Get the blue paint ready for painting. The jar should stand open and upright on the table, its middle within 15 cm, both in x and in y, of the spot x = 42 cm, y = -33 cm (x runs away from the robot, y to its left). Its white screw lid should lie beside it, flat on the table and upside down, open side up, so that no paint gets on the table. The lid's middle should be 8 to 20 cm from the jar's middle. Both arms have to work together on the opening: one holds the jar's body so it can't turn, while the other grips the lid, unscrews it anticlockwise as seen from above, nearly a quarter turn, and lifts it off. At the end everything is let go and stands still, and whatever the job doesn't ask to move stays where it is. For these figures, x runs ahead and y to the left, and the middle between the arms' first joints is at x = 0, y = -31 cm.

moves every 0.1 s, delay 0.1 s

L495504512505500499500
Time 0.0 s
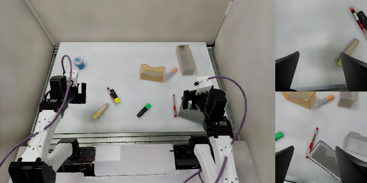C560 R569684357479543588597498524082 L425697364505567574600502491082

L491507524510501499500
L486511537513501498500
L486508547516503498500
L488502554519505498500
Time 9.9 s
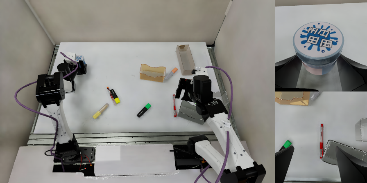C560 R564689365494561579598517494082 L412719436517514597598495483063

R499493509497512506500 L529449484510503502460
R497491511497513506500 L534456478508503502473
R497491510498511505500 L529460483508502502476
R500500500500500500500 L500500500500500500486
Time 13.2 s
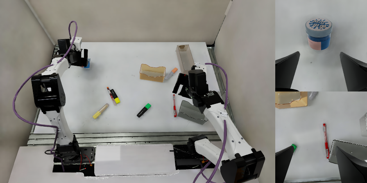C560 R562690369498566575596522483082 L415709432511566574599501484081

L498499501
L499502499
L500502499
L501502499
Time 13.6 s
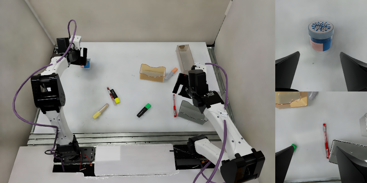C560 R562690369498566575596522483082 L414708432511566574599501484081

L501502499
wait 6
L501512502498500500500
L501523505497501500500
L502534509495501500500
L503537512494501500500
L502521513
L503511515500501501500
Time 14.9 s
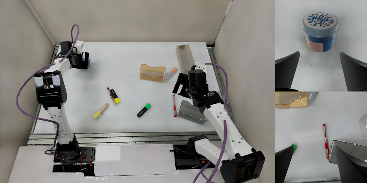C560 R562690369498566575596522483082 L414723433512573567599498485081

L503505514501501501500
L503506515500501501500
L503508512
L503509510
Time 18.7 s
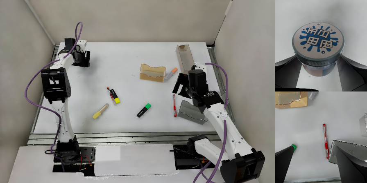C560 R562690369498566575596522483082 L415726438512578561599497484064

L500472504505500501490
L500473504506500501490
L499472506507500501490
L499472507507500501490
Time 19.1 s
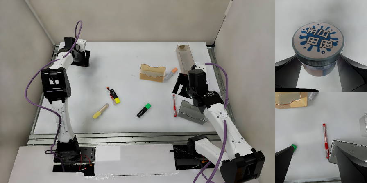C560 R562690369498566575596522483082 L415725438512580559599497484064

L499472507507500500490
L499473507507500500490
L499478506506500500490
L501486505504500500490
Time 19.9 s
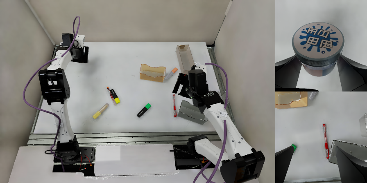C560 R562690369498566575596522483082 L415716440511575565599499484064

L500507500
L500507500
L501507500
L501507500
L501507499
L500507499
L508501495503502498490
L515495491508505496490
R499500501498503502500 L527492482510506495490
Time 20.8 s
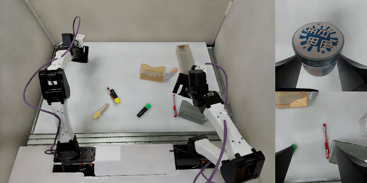C560 R562690369498566575596522483082 L415719439512574566599499484064

R498501503496507504500 L538480476512507494490
R497501504493510506500 L546462481517507495490
R498502501494509505500 L539457493517506495490
R498505500492510506500 L539463492517506495490
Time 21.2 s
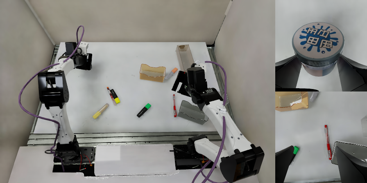C560 R561689371500567574594525478082 L425718431518570569597498478064

R497506500491512506500 L538473488515505494490
R495506502490513507500 L541484477512505494490
R496507500492511505500 L534485482509504495490
R497508498491511505500 L537480485512504494490
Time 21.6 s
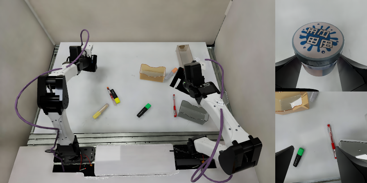C560 R559689374502572570591528469082 L435717425523564574596497473064

R498507498491513506500 L537477485514504494490
R496506502490514507500 L540480478514504494490
R498506499491511505500 L533481484512503495490
R497507498491512505500 L534480486513503495490
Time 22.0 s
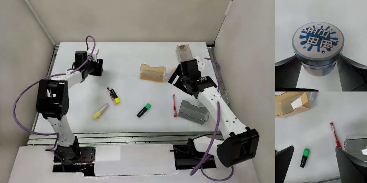C560 R557689376504575566586531460082 L444715420529557577595495468064

R497507497490512505500 L532481486514502495490
R496507500490514506500 L536484479514502495490
R498508498491511504500 L530485484511501495490
R498509496490512504500 L531482485512501495490
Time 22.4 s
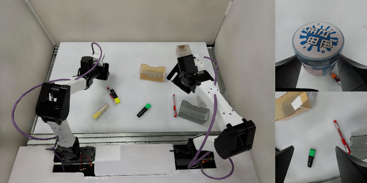C560 R555689379505579561581533451082 L454715415534550579593495463064

R498508496490512505500 L530481486514501494490
R496507499489514506500 L534484480514501494490
R498508496491511504500 L528485484512501495490
R498509495490511505500 L530484485513501494490
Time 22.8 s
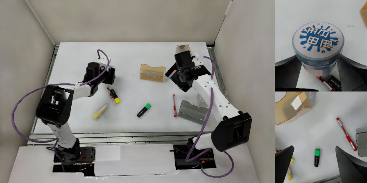C560 R553690381507583556573534441082 L466715408540542581590496457064

R497509494489512505500 L529482485514500494490
R494507497488513506500 L534484480515500493490
R495508495489511505500 L528484484512501494490
R495509493489511506500 L528483485513501493490
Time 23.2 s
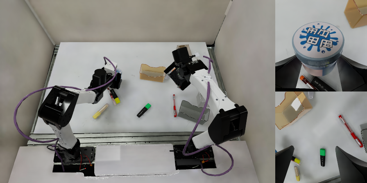C560 R551691384509586551566533432082 L477715403545534582588497453064

R494510491488511507500 L527484487513499493490
R492509494487512508500 L532489482513499493490
R493509492489510506500 L526494484510500494490
R493510491488510506500 L527499483509501495490
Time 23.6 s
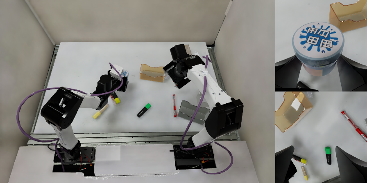C560 R549691386508588546559533426082 L485711399549524584587498450064

R493509490488511506500 L524502485509499495490
R491508493487513508500 L530502482511499494490
R493509491488510506500 L524501483509500495490
R493511488487510506500 L525501483508500495490
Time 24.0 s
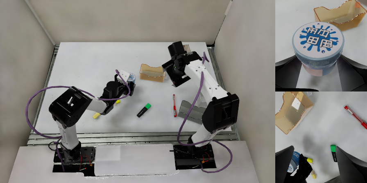C560 R546692388507591540549532419082 L498713393554516583584500445064

R492511487487511506500 L524498486508498495490
R490510490486513507500 L530499484509498495490
R492509489488510506500 L525499486506498496490
R492511487487511506500 L528496489506498496490
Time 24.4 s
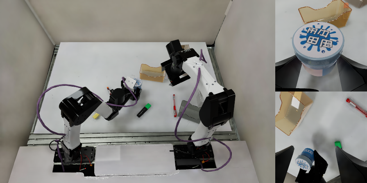C560 R544694390506594534540529413082 L507717387557512582582500443064

R492511484486511507500 L528492494505496496490
R491511485486512507500 L532494494505495496490
R492510486487510506500 L526499492503496498490
R494510484487510506500 L522504493502496499490
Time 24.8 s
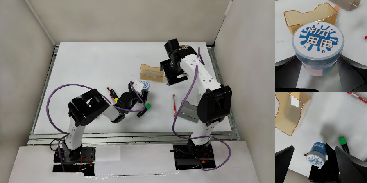C560 R542696390503596528531526409082 L517716384557507582582500443064

R494509483487510506500 L515505499502496499490
R495508483488510506500 L514505502502495499490
R496508483488510505500 L513505500501496500490
R497508483488509504500 L512503498501497499490
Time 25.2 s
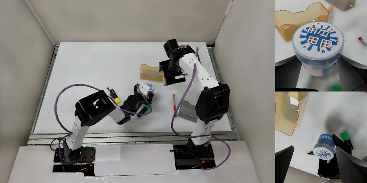C560 R540697389500597524523523406082 L523718384555507583583501444064

R498507483489507503500 L508501498
R499507484489506503500 L505504501
R499507483489506503500 L504506502
R499507483489507503500 L505507503
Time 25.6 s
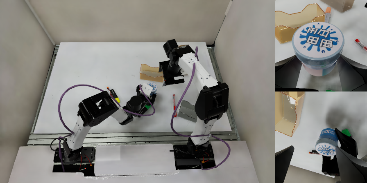C560 R539697389498598521519521404082 L525718384555506583583500445064

R500507483489507503500 L506506503
R501506484489507503500 L504506502
R501506484490506502500 L502505500
R502506485490505501500 L500503499
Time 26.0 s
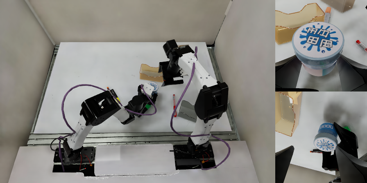C560 R538698388497598519515519403082 L527720386555506583584500445064

R503505485491504501500 L500502499
R503505485491503501500
R503505485492503500500
R504505486492502500500 L500502498
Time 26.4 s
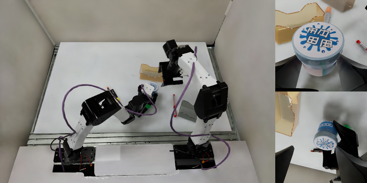C560 R537698388496598517513518402082 L527720386554506584584500445064

R503504489494502500500 L500502498
R503503493496501500500
R502502496
R502501499
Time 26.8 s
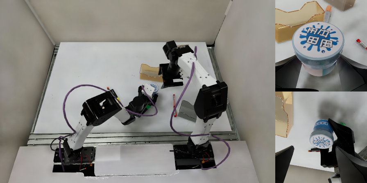C560 R537698385496599512512512401082 L527720385554506584584501446064

hold
hold
hold
hold
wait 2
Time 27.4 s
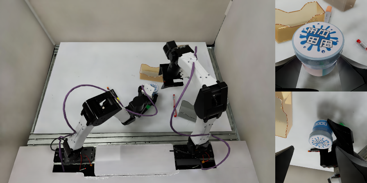C560 R538698385496599512511512401082 L527720385553506584584501446064

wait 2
R497511499498498499500
R494520499496496498500
R490530498494495498500
R485534499494494498500
R486525500497494499500
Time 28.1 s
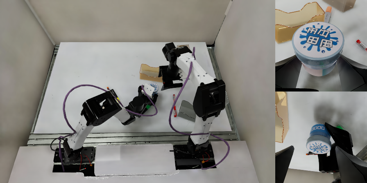C560 R538705384498600505512505401082 L527720385553506584584501446064

R480517499498493500500
R477511499499493500500
R476510498499493500500
R478507500499494500500
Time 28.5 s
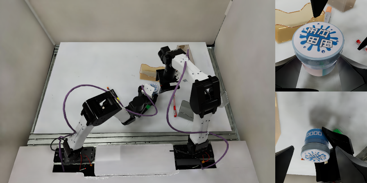C560 R534711383500600500517500401082 L527720385553506584584501446064

R480501502501496501500
R481497503501497501500
R480496502501496501500
R480497500500496501500
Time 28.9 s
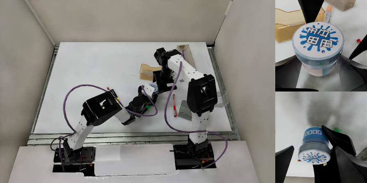C560 R531712383500600500519500402082 L527720385553506584584501446064

R483498498 L499498501
R485497496
R486496496
R487496496
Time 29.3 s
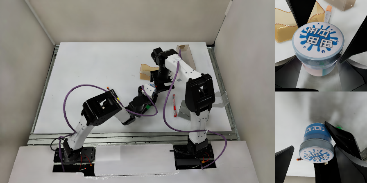C560 R528713384500600500521500402082 L527720385553506584584501446064

R489496497
R491496498
R492496498
R492496498
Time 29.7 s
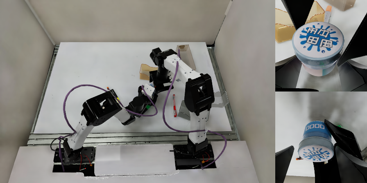C560 R527713383500600500522500402082 L527720385554506584584501446064

R492496498
R493496498
R495497499
hold
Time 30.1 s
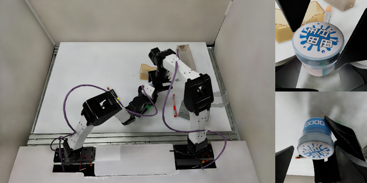C560 R525712383500600500522500403082 L527720385554506584584501446064

hold
hold
hold
R500501501500499500460
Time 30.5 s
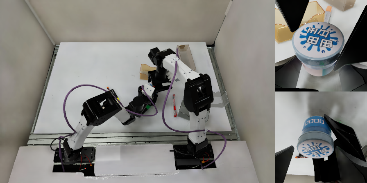C560 R525712382500600499522500402082 L527720385554506584584501446064

R501500501500499500460
R500500501500499500460
R500500503501499500460
R500500503501499500460
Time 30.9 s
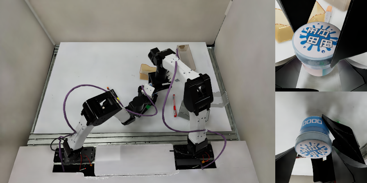C560 R525712382500600498522498402066 L527720385553506584585501447064

R500500503501499500460
R501500501501494500490
R501500500501488500490
R501500499501480500490
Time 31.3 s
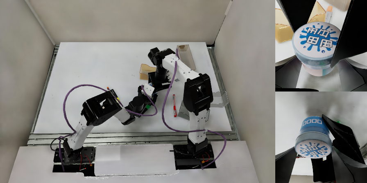C560 R525712382500600498523498403066 L527720386553506585585501447064

R501500499501473500490
R502500499501469500490
R502500499501466500490
R502500499500465500490 L502499499
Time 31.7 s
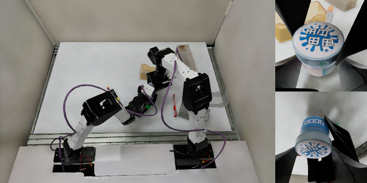C560 R525712382499600499542499409066 L526720386552506585585501447064

R502499499500465500490 L502499499
R502499498500466500490 L502499499
R503499497500467499490 L502499499
R503499498500466499490
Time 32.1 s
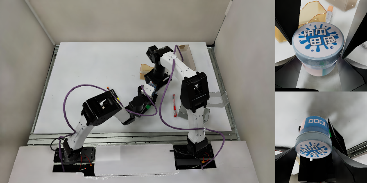C560 R525712382499600498567499426066 L526721386553506585585501447064

R502499499501467500490
R502499498501467500490
R502499498501467500490
R501499498500466500490
